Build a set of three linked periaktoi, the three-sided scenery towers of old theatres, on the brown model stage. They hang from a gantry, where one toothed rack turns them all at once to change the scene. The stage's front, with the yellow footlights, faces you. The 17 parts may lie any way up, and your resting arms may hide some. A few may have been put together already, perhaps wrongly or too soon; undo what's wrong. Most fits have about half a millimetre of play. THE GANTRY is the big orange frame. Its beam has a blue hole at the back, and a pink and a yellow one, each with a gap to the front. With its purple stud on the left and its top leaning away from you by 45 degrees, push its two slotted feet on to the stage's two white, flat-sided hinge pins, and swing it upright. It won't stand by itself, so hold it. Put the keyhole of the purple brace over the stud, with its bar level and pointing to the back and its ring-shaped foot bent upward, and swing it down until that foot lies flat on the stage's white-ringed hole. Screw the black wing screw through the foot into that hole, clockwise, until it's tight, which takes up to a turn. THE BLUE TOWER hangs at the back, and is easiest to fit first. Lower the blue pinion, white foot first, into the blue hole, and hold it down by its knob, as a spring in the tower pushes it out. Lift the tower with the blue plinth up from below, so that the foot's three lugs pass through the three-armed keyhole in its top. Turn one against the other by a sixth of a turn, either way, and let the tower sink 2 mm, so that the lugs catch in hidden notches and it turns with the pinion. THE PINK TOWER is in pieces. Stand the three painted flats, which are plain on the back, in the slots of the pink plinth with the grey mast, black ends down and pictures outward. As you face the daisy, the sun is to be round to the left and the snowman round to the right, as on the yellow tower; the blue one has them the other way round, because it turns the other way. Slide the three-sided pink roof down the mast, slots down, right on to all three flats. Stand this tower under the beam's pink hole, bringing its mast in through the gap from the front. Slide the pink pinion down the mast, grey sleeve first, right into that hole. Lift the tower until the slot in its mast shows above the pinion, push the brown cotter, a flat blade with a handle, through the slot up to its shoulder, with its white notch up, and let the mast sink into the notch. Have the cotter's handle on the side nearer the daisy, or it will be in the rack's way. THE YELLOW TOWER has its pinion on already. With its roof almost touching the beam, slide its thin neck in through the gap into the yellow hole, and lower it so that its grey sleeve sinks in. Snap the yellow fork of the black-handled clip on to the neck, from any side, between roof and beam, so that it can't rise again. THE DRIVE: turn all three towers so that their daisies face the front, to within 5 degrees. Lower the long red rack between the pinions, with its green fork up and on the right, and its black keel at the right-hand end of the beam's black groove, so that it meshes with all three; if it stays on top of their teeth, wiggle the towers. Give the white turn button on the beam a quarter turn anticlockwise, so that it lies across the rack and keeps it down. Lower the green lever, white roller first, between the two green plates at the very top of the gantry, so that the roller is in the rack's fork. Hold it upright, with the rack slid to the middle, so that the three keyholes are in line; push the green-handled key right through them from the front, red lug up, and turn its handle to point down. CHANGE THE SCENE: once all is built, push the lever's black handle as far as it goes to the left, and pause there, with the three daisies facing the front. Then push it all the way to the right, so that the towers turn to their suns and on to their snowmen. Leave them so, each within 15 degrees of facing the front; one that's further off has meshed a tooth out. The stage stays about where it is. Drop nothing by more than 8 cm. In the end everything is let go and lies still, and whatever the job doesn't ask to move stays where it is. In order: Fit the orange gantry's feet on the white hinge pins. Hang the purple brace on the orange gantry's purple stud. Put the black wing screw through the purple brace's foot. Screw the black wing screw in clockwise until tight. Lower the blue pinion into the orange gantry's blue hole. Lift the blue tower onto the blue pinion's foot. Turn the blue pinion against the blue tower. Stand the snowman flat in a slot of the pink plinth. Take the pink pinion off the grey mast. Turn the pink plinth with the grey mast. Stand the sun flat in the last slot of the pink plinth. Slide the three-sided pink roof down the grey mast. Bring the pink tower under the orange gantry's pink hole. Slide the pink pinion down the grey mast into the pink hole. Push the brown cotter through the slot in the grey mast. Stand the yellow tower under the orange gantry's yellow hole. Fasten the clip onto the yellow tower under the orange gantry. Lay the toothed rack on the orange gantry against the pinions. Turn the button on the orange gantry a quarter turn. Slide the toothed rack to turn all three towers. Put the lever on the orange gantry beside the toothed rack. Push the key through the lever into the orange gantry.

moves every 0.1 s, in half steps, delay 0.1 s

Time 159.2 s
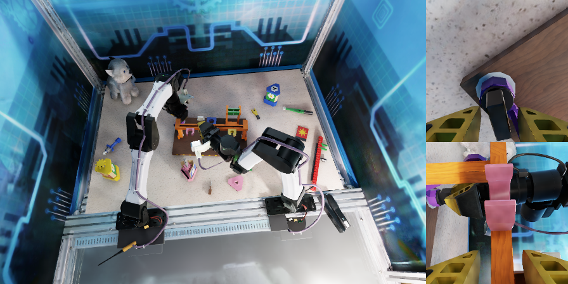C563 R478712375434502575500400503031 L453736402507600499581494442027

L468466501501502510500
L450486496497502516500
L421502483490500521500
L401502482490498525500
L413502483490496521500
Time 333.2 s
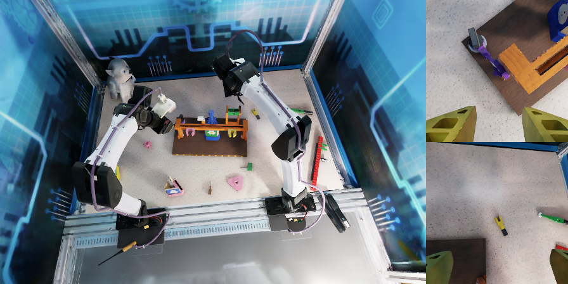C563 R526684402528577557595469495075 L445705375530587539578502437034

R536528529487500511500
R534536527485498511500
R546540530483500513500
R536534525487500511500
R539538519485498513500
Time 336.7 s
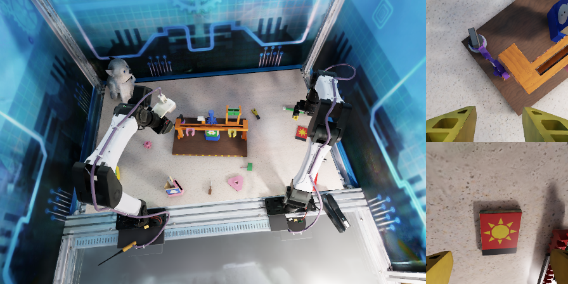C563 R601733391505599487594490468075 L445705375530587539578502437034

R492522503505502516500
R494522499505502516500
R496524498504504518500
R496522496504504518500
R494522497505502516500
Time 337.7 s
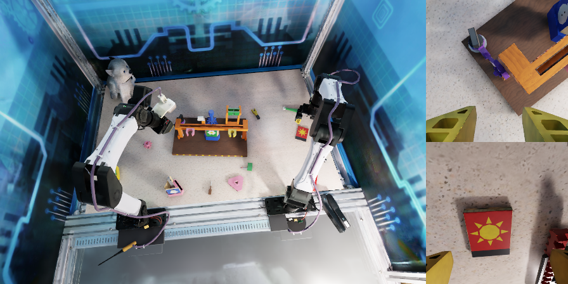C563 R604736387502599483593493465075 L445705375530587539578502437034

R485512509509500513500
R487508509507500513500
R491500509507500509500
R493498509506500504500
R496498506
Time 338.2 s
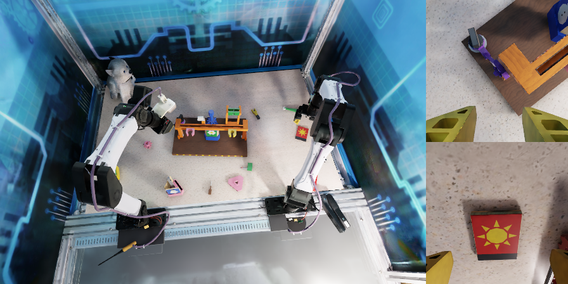C563 R603737388496599486594498465075 L445705375530587539578502437034

hold
hold
R500496498
R500496498
R500496498
R500496498
R500496498
R500496498
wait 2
R502512504504500498500
R501526510510500497500
R499534506510500497500
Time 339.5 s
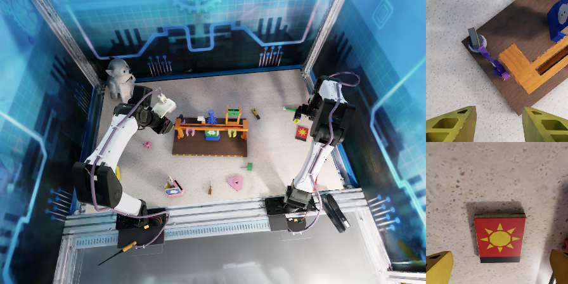C563 R602739388495599486594500465075 L445705375530587539578502437034

R499528508510500497500
R503512514512500497500
R503504514510500497500
R501502512508500497500
R499502508506498499500
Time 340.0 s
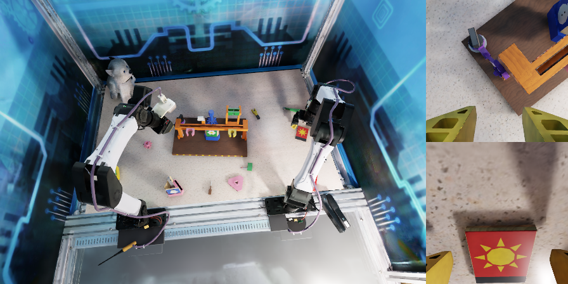C563 R601746386495599486594500465075 L445705375530587539578502437034

R500502504
R500504504
R500506502504500498500
R500504504
R502504504
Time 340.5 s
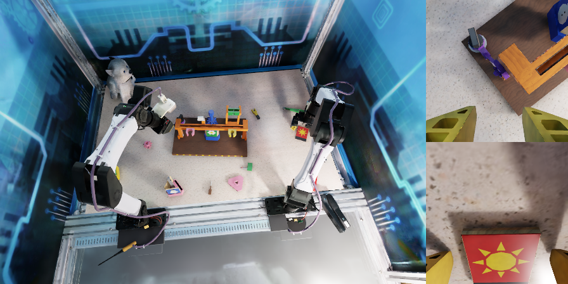C563 R601747385495599486594500465075 L445705375530587539578502437034

R502504504
R502504504
R499504506
R499504506
R502504504
R502504504
R502502504
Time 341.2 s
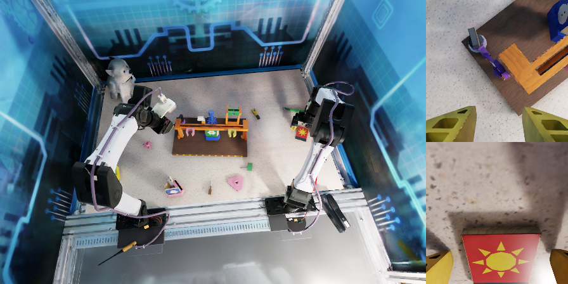C563 R601747385495599487594500465075 L445705375530587539578502437034

R500502504
R502502504
R502502504
hold
R500502502500500500460
R500502502500500500460
R500502500500500500460
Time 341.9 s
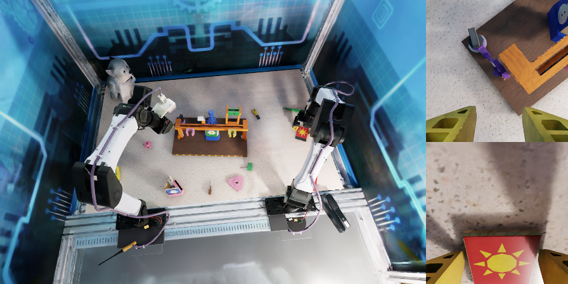C563 R601748386496599488594500465053 L445705375530587539578502437034

R500502498498500500460
R500502498498500500460
R500502498498500500460
R499486494496500502490
R497470490
R498458496
R500444500498500500490
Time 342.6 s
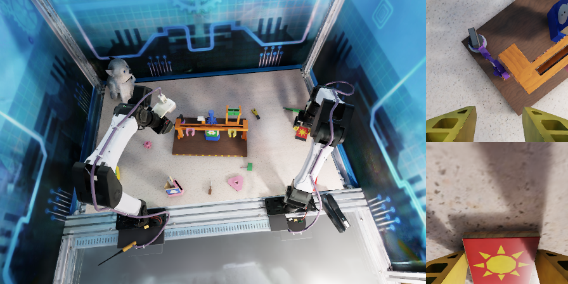C563 R601747386495599488594500465051 L445705375530587539578502437034

R500446500
R498456496
R497464490
R499464492
R499464494
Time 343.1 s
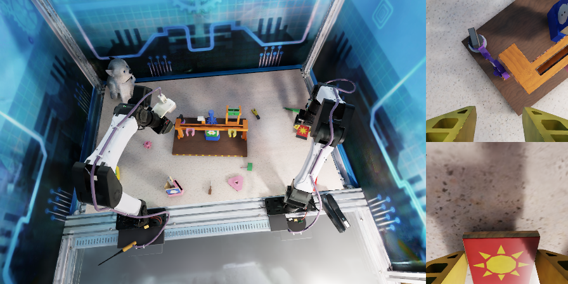C563 R601745387495599488594500465051 L445705375530587539578502437034

R498468496
R498474496
R500482498
R500492498
hold
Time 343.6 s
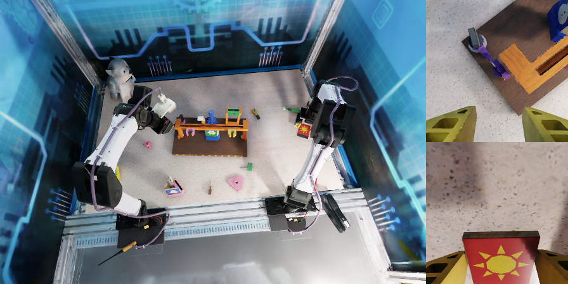C563 R601741386495599488594500465051 L445705375530587539578502437034

hold
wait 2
R487494517508494503490 L493490483490486499500
R471486532514486505490 L489478465478474500500
R452474550520480506490 L506464450474464498500
R438462565528472506490 L527452444478458498500
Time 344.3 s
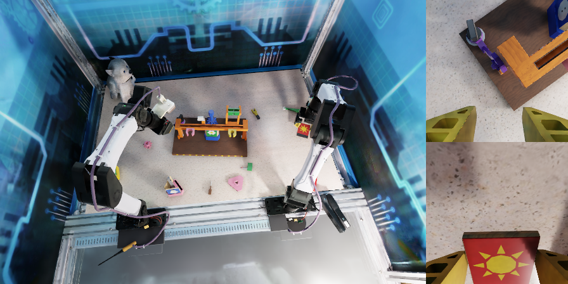C563 R600740387496599488594500467051 L445705373528589536581498442034

R440462565528474506490 L535458443480462498500
R438460563530474507490 L538464431482462498500
R438460565530474507490 L532466428486458499500
R432458568532472507490 L533470422486458499500
R426454570533470509490 L527476418488456501500
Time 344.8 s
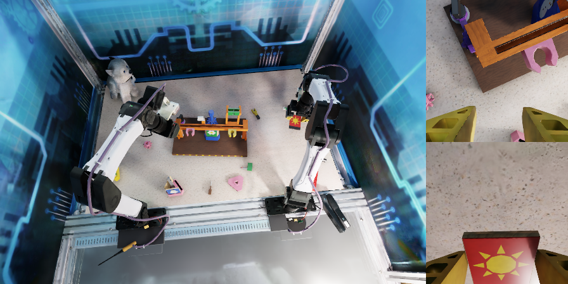C563 R588733395495600499598505482051 L453701362523593529591490460034

R424450568535470509490 L519488415488456503500
R422448566535470509490 L513496413488454505500
R420446563535470509490 L504504410488454505500
R419444561535470511490 L495506411487454507500
R417444559535470511490 L491506413489452507500
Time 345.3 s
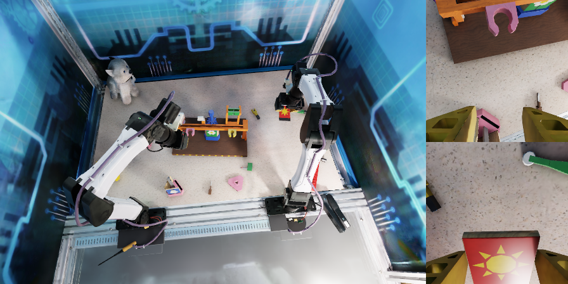C563 R574724402491599511600509499051 L461698346519595526597486480034

R439458551529478511490 L485504439493462507500
R438456547529476511490 L479506440497462508500
R432452546531474511490 L475506438499462508500
R416442549535470511490 L476506426499460508500
R430448546531476511490 L475502446501468506500
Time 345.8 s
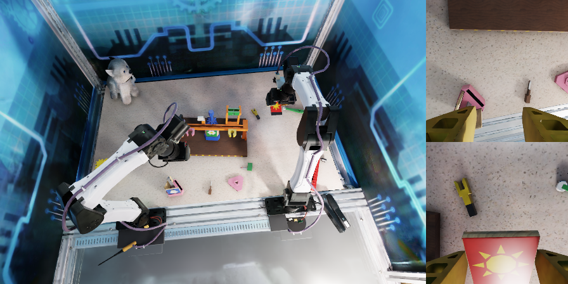C563 R563718406486597520598512514051 L462699333514596525599486499034

R428446544531476511490 L466504451503464506500
R428446540533474513490 L462506451505462506500
R416440539535472513490 L463506439505462506500
R429446536531476513490 L464504457506468504500
R425444536531474513490 L459504464508466503500
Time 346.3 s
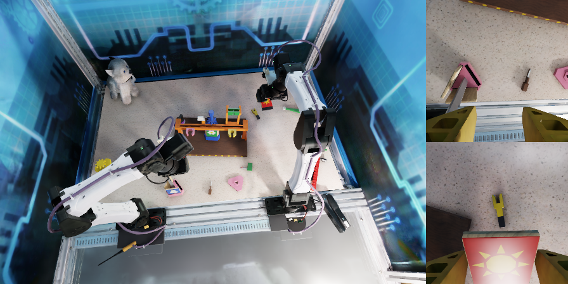C563 R551711408479594527595513528051 L461699322511596527598484515034

R423440534533474515490 L457506466510464503500
R411434533537470515490 L458504456512464501500
R423440530533474515490 L460502471512470501500
R421436527533474515490 L462506479512470499500
R419434527535474515490 L465510481514472495500
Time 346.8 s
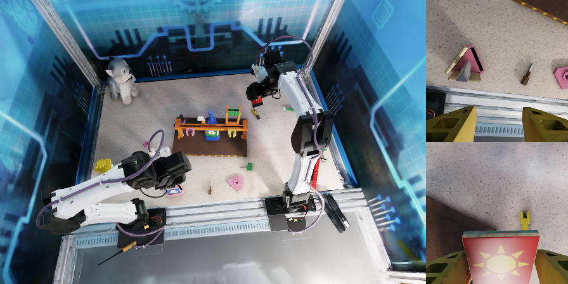C563 R539704408472590533590513541051 L458699314511594531593479530034

R408430524537470517490 L468512473515476491500
R422438523533474517490 L471506484512480495500
R422432521535474517490 L469516489512488499500
R420430517535472519490 L467530489512496503500
R407422512539468519490 L465542483512504505500
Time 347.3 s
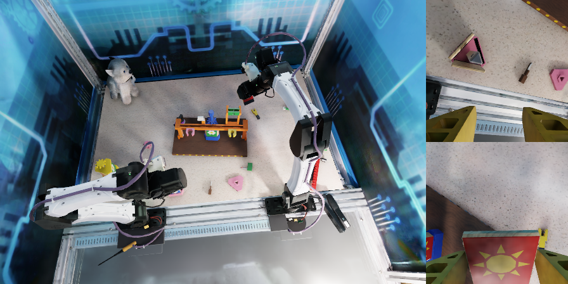C563 R528698407464586537584513553051 L456702308514593535589473537034

R418430515535472519490 L473526492510502503500
R419428513535472519490 L480524504510498503500
R417426509534472521490 L481526510510496503500
R405420502538470521490 L481536510510496505500
R419426505534474521490 L487522511510498503500
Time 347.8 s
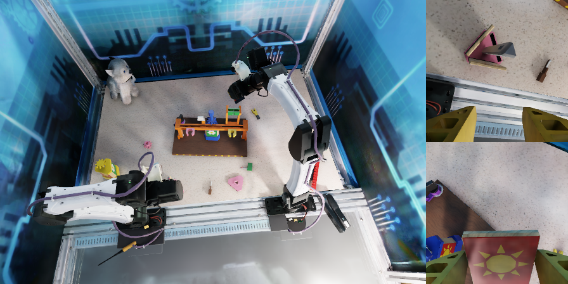C563 R516692404454580539575511565051 L452709304512593534591476535034

R420424501534472521490 L493508511512498501500
R420426499534472523490 L497500512512500499500
R408422492536468523490 L495500512510500499500
R420430495534472523490 L495500512510498501500
R420428491534472523490 L493500511510498501500
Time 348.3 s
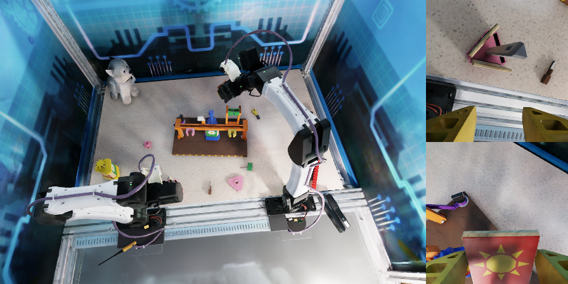C563 R503684400444573539564509576051 L451711304512593535590475535034

R421428487534472525490 L495500510508498501500
R412428478536468525490 L496500506506500501500
R423442483530472523490 L498500504
R425446480530472523490
R424448477530472525490
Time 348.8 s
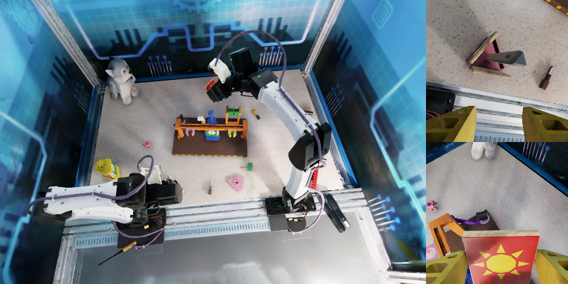C563 R492676394433563539553504585051 L451711306512591539590474534034

R415444467534468527490
R405438456536464529490
R408436452537464531490
R410434452537466533490
R414448447535464533490
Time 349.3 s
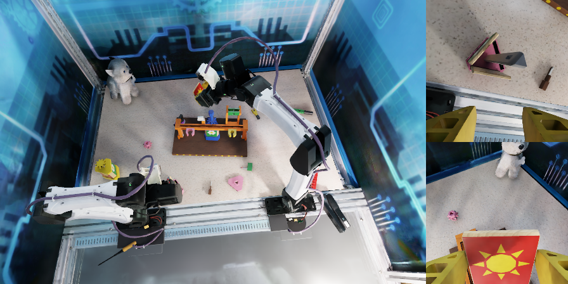C563 R480671385422553533539499592051 L451711306511591539590474534034

R417458441533464535490
R421466437533462535490
R426470431531462535490
R430470428531462535490
R434470424529460537490
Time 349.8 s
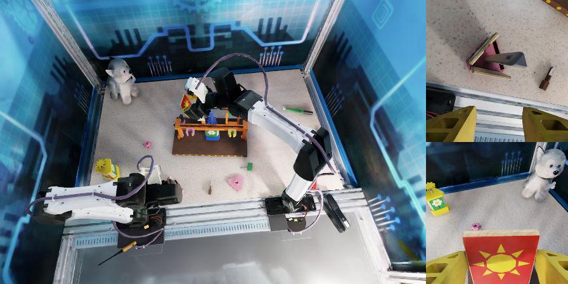C563 R468673372412542522521494598051 L451711306511591539590474534034

R448464445527468532490
R457470442525468532490
R461476434523466534490
R461490418521462534490
R464482433520468530490
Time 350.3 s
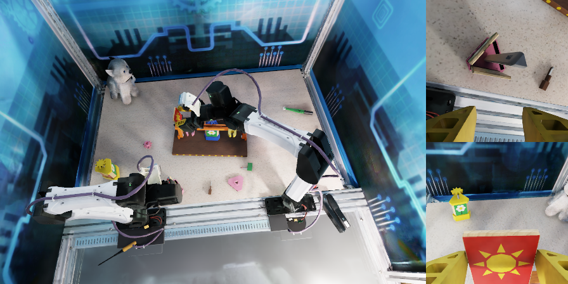C563 R461676360406533508505491599051 L451711306511591539590474534034

R472484433519466532490
R478488430517466532490
R483506418515462531490
R484498430514466527490
R489502435512464529490
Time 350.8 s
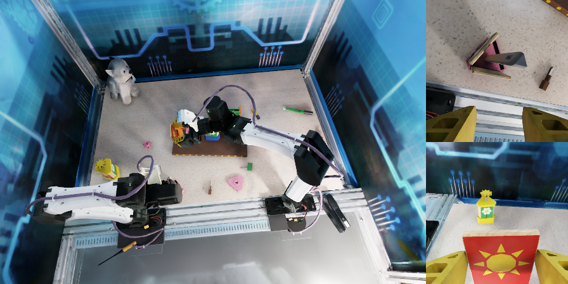C563 R457683347404527492489491599051 L451711306511591539590474534034

R495510439510462529490
R500536434506458527490
R499528446506466521490
R498536448502466518490
R499552446497464516490
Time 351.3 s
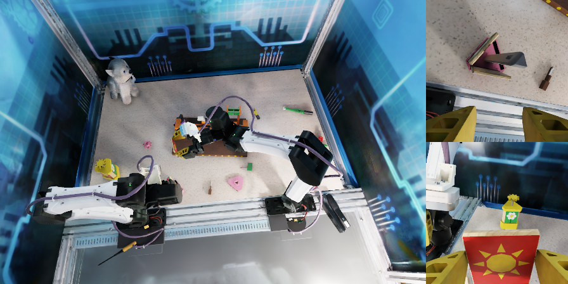C563 R458688337405519476473490596051 L451711306511591539590474534034

R503572442493462513490
R499586438487462507490
R497582438485462507490
R495570443487464507490
R488574447488468505490
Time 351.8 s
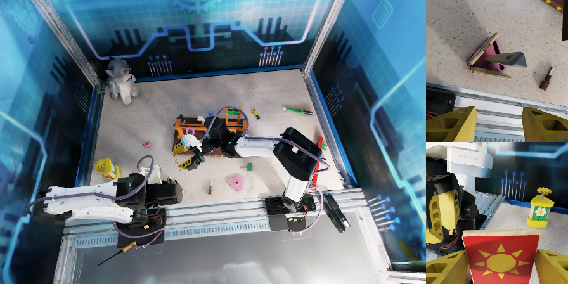C563 R458701329411516458457497590051 L451711306511591539590474534034

R484578452488470503490
R485570459490474503490
R489564465492478503490
R490548471495482508490
R492534477497484510490
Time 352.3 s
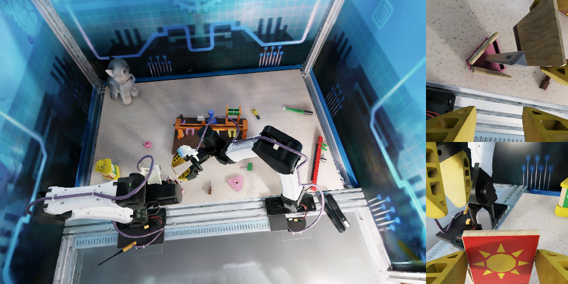C563 R456715322417516447447508585051 L451711306511591539590474534034

R494534481499486510490
R495530484499488508490
R495530486499490508490
R495528486499490508490
R497528486499490508490
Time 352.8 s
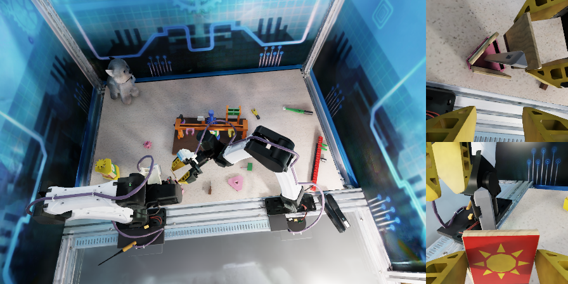C563 R455720321418515444445510583051 L451711306511591539590474534034

R499528488499490508490
R499526488499490506490
R501528488499490506490
R501524488501490506490
R499520488501492508490
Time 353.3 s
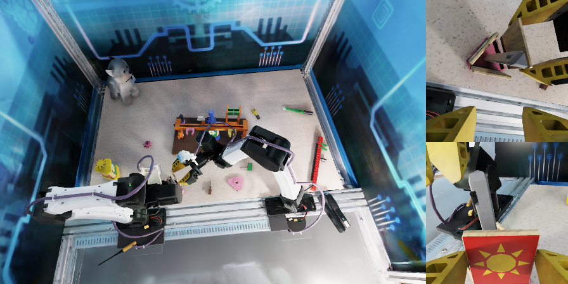C563 R455723321419515443445512582051 L451711306511591539590474534034

R499516488501492508490
R499514488501492508490
R499514488501492508490
R501514488501492508490
R501510490501492508490
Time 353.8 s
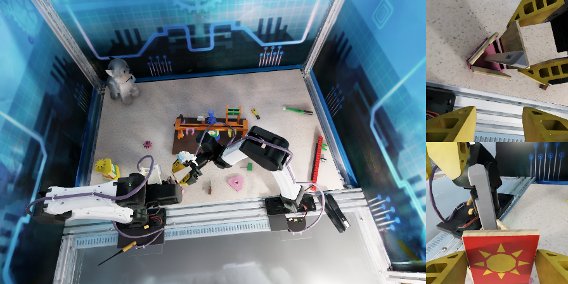C563 R455725320420515443444512582051 L451711306511591539590474534034

R501500494501494508490
R500492498503496506490
R498494500
R498496500
R498496502
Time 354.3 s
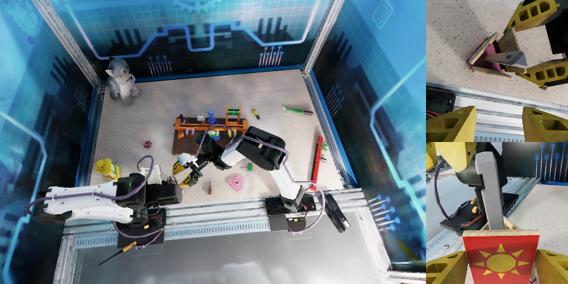C563 R455726319421513440441511580051 L451711306511591539590474534034

hold
hold
hold
hold
hold
hold
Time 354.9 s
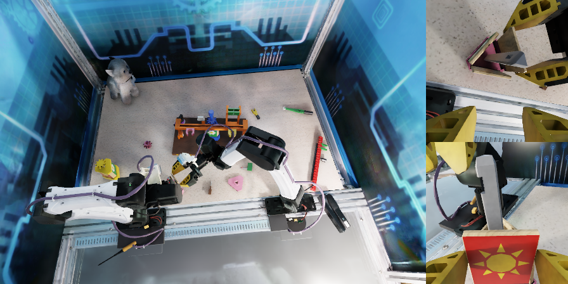C563 R455725319421513440441510580051 L451711306511591539590474534034

R500500502498500500490
R500500504498500502490
R500506504
R500512502496498500490
R500512504
R500512502
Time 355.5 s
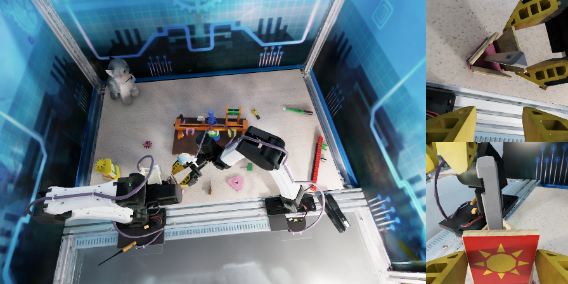C563 R455725319421512440440509580051 L451711306511591539590474534034

R500508502
R500508504
R502508504
R502508502
R502506502
R502504502
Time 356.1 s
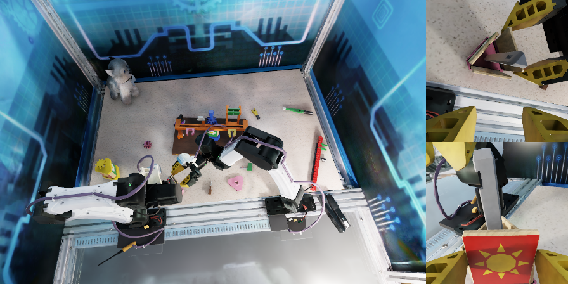C563 R454726319422512439440510579051 L451711306511591539590474534034

hold
hold
hold
hold
R500502500
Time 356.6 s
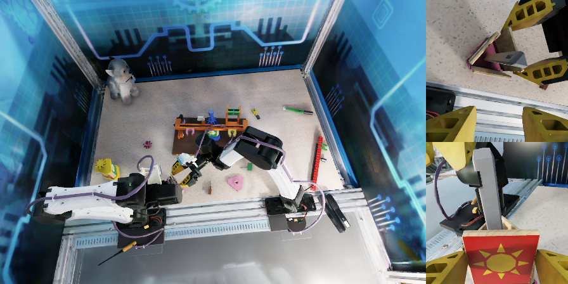C563 R454726319422511439439510579051 L451711306511591539590474534034

R500502500500500502490
R500504500
R500504500
R500504500
R502504500
R502506500
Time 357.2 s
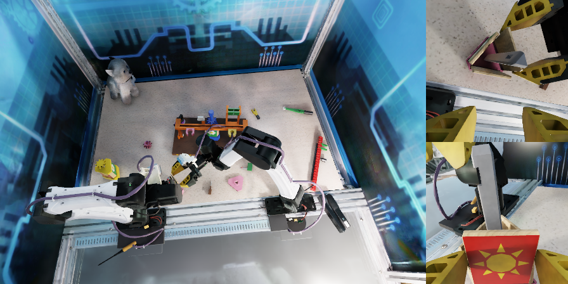C563 R454727319422511439439509579051 L451711306511591539590474534034

R502508500
R502510498500500498490
R502510498
R500508502
R500508504
R497506506504500502490
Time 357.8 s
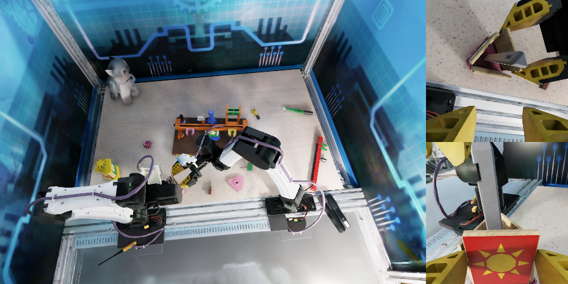C563 R454728319422511439439509579051 L451711306511591539590474534034

R495504508508500505490
R496504506511502507490
R498506504513502509490
R500506502513502509490
R502508500511502507490
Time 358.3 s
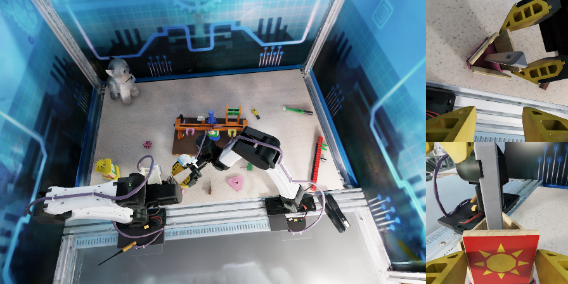C563 R454728319422511438439506579051 L451711306511591539590474534034

R502512498512502505490
R504518496510502505490
R506518499508504503490
R506516499506504501490
R504512500
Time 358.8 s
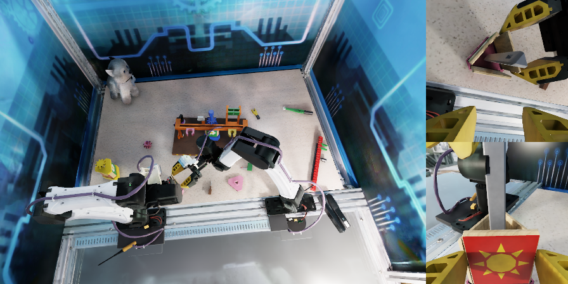C563 R455728319422510438438501579051 L451711306511591539590474534034

R502512502
R502512502
R502512502
R502512502
R502512504
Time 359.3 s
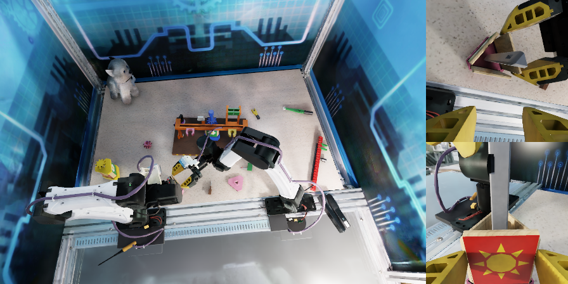C563 R455728319422510438438499578051 L451711306511591539590474534034

R502512502
R502510502498504496490
R502510502499504494490
R500510502499504494490
hold
